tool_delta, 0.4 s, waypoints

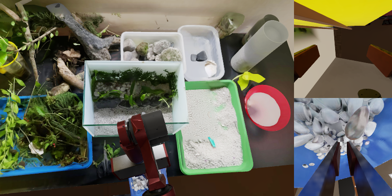R 78 732 -22, 28 90 -33, 95 -20 26, 12. L -542 387 -122, -3 96 29, 9 29 -95, 92. Camera 780, 9 94 32, 99 -10 0

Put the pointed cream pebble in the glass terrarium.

R501498515500499499499 L500500500500500500500
